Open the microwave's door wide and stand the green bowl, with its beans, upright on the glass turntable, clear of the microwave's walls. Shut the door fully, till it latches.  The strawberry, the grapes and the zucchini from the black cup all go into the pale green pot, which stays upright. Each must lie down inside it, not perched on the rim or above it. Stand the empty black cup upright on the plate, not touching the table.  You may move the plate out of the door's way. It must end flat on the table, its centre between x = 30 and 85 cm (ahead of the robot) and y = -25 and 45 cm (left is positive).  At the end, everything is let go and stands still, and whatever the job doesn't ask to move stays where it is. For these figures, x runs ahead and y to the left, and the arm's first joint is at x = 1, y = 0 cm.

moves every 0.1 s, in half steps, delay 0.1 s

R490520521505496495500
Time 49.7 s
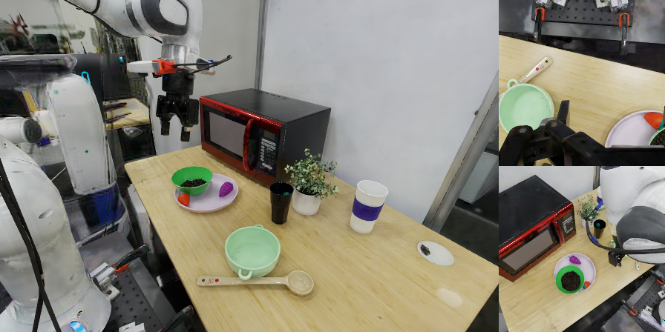C531 R450572397487594470426511566088e396478319

R482538543510494488500
R466568573518488478492
R454590593523486473492
R446604603526484468489
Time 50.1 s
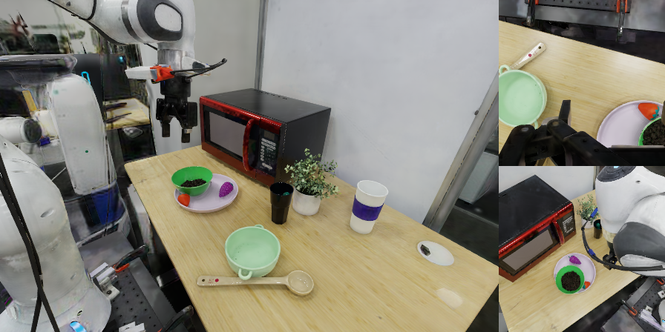C531 R447578407496597477423512563079e396478320

R445610606527482466495
R449610605527482464491
R453610604527482464495
R455608606527482464492
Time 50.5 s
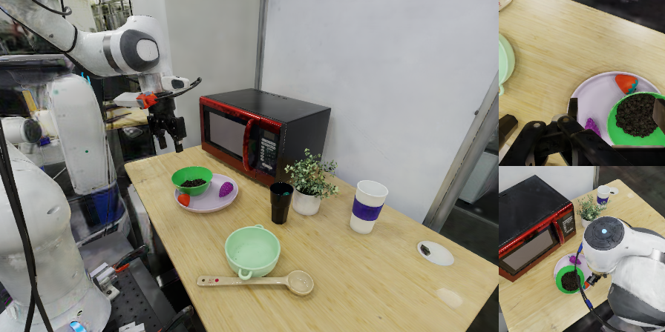C531 R438594424514599492420517558069e397478326

R454610610527482466495
R456602603526484470492
R461596598525486474500
R465590593522486479494
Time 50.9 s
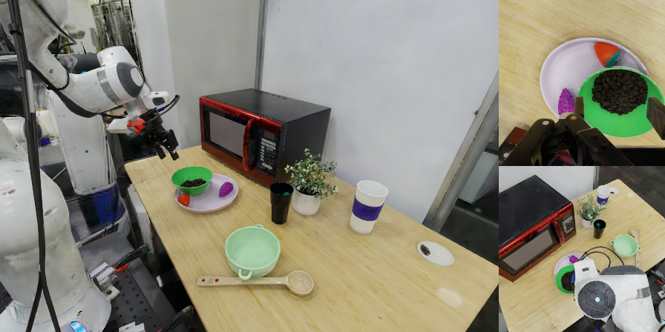C531 R431608439533594507418525552060e402478338

R467584595523488481500
R465582604523488483494
R462584608525488482500
R464578602521490483494
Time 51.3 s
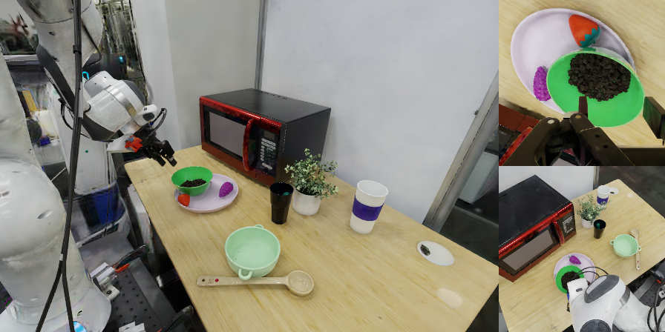C531 R427619451543588521417529548053e413483352

R465572593519492484500
R478550568512496489500
R491528545507498494500
R503510526505500495500
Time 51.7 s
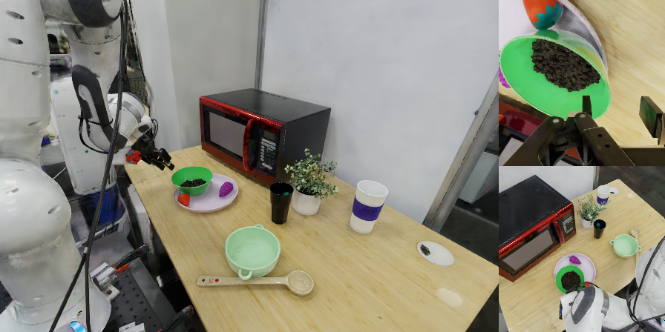C531 R421629460546584528417530547051e420489365

R510498516505500495500
R510494508503500495500
R508494507
R507496503
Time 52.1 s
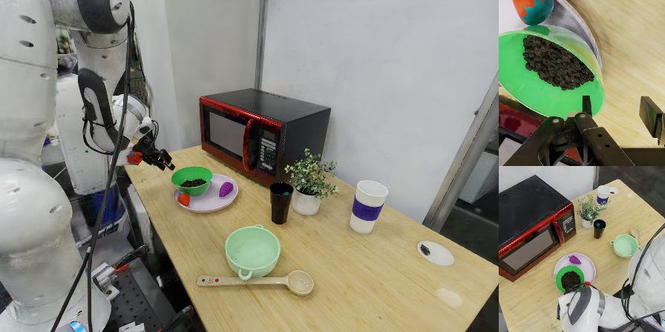C531 R421629462547584529417530547051e421490367

R505496503
hold
hold
hold
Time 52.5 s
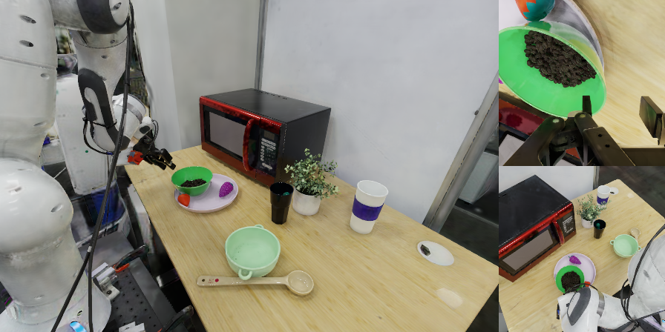C531 R422629462548583529417531547051e421491367

hold
R515518505
R531536512
R541554518
R544570523
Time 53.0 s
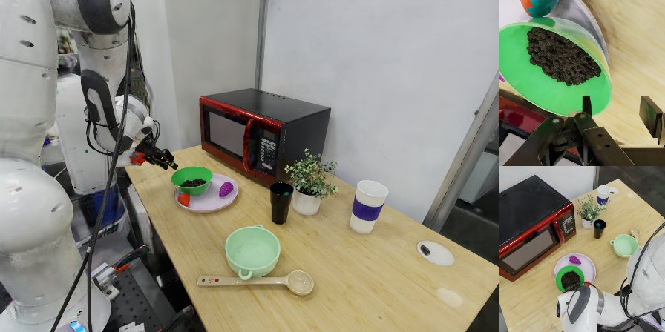C531 R426630463549582530418532547051e423492369

R532570524
R521564524
R506544519
R497528515
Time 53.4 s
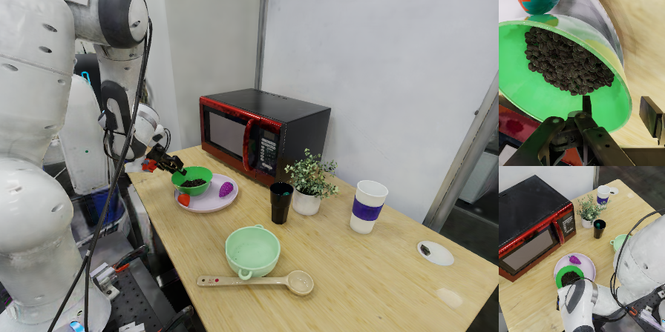C531 R432638465549582529418532547051e427496373

R494514509
R493508506
R495506503500500502460
R496506501500500502460
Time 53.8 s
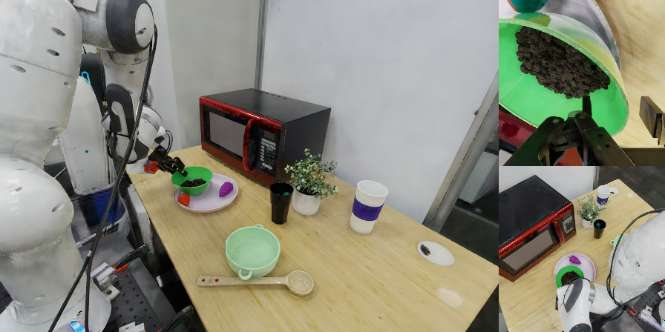C531 R431639467549582529418532547048e428498375

R496508501500500502460
R498506500500500500463
R498506500500500500472
R498502500500500500482
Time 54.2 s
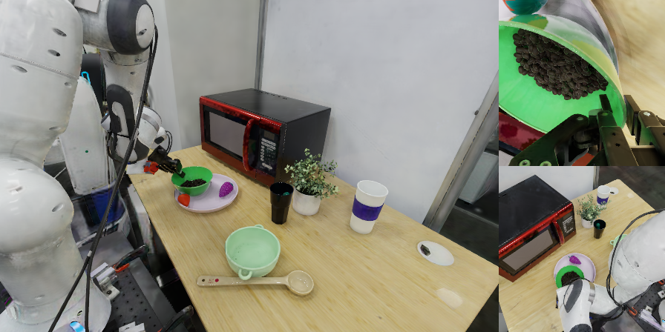C531 R431640467548583529418531547009e428498375

R500500500500500500492
R500500500500500500495
hold
hold
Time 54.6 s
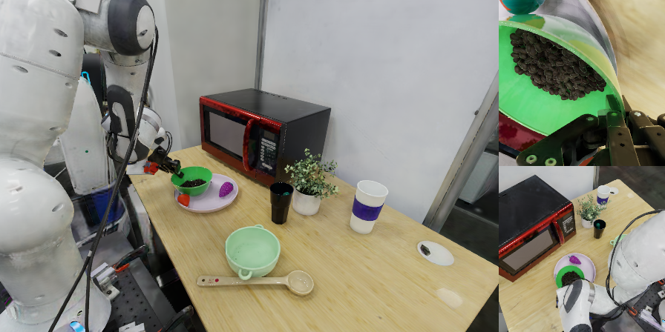C531 R431640467548583529418531547005e428498375

R500466500
R500434500
R502390500
R503352493
R509318486
R517302472
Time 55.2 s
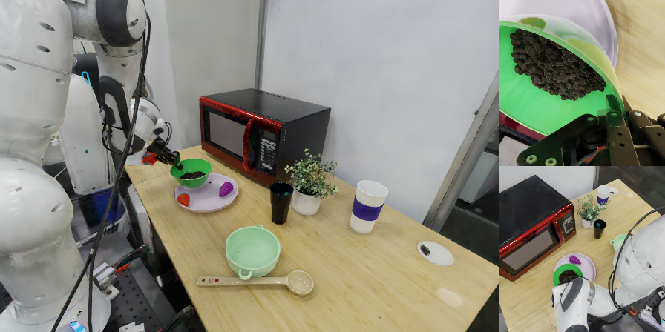C531 R431626470548583529418530549005e423492368

R524296458
R527296451
R528298449497496497496
R528300449499496494496
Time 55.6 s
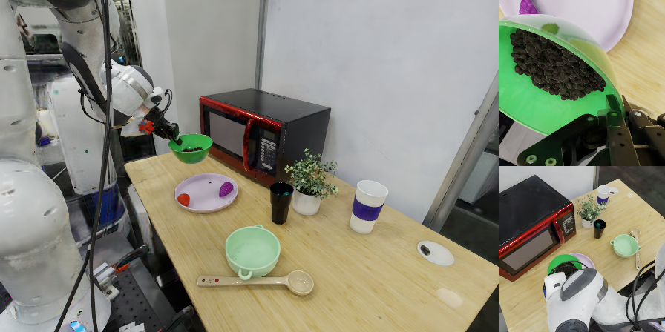C531 R434598470547583529418529549005e412482351

R536304456499496494496
R543310460499496494496
R572332481497496495496
R591350505495496497496
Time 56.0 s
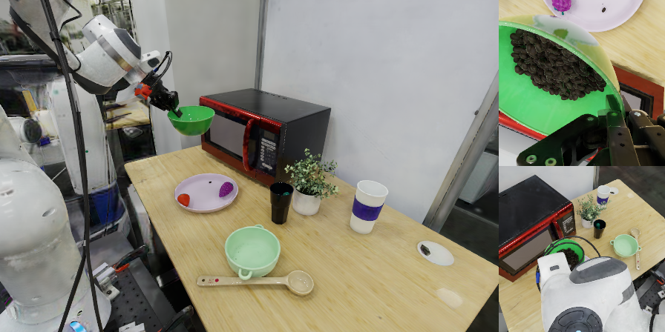C531 R439570468548582531418530549005e402478337

R612396538494496501496
R626436563493496504496
R635478586491496506496
R640508601491496508496
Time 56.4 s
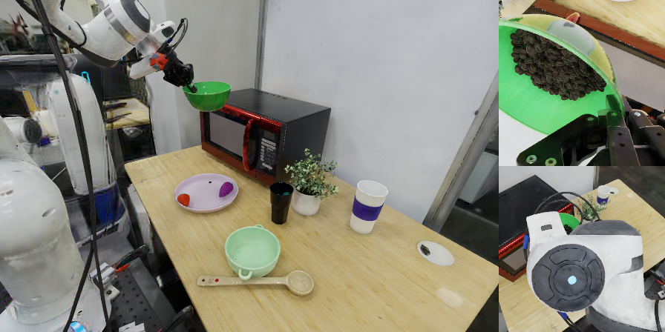C531 R456555473550581531419531550005e405479338

R644522613491496506496
R649524616493496506496
R650520618493496504496
R649514616493496504496
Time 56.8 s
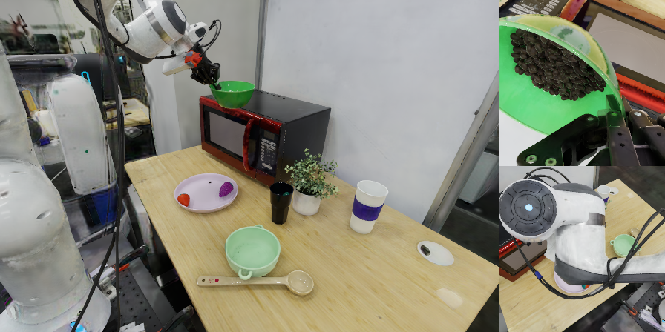C531 R477558487548583529418530550005e419484352

R649510616495496503496
R647510614495494503496
R623526599497494503496
R597542582496494501496
